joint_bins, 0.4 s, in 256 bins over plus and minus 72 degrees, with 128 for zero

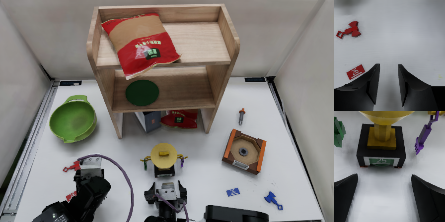R joints 79 116 37 46 75 28, 218 -4 23, 99 4 -14, 5 -100 9, 88. L joints -43 43 26 -33 -40 -28, 208 246 96, 80 15 -59, 8 -99 -14, 30. Camera 0 11 831, 56 -2 -83, -1 -100 2

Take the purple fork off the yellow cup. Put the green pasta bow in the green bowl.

113 83 123 77 88 106 255 108 164 118 195 125 139 86
